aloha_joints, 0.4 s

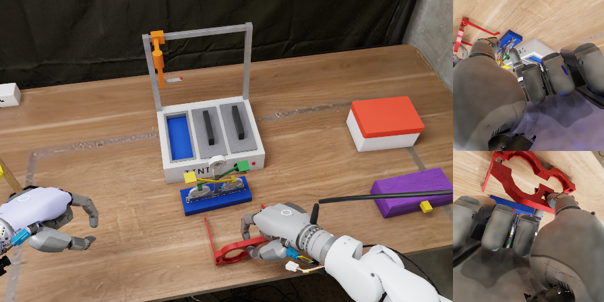R joints -67 -50 -37 -136 -45 -31 15, 393 -28 73, 9 35 -93, -100 5 -8, 9, tips -57 -151 226, -55 -168 227, -30 -142 132, -9 -145 128, 10 -152 121. L joints 91 67 -24 -108 5 -26 -20, 429 260 191, -7 -41 -91, 98 -19 1, 18, tips -53 158 213, -52 185 215, -24 158 120, -4 160 116, 15 165 107. Camera 37 98 885, 59 -13 -79, -22 -98 0
[1.591, 1.172, -0.419, -1.887, 0.082, -0.447, -0.348, 0.18, -0.053, 0.158, 0.213, -0.052, 0.185, 0.215, -0.024, 0.158, 0.120, -0.004, 0.160, 0.116, 0.015, 0.165, 0.107, -1.167, -0.877, -0.651, -2.373, -0.781, -0.536, 0.263, 0.10, -0.057, -0.151, 0.226, -0.055, -0.168, 0.227, -0.030, -0.142, 0.132, -0.009, -0.145, 0.128, 0.010, -0.152, 0.121]

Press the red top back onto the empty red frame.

[1.591, 1.172, -0.419, -1.887, 0.082, -0.447, -0.348, 0.21, -0.053, 0.159, 0.213, -0.052, 0.184, 0.215, -0.025, 0.158, 0.120, -0.004, 0.160, 0.116, 0.015, 0.165, 0.107, -1.157, -0.866, -0.662, -2.347, -0.779, -0.526, 0.261, 0.00, -0.057, -0.151, 0.226, -0.055, -0.168, 0.227, -0.030, -0.142, 0.132, -0.009, -0.144, 0.128, 0.010, -0.152, 0.121]
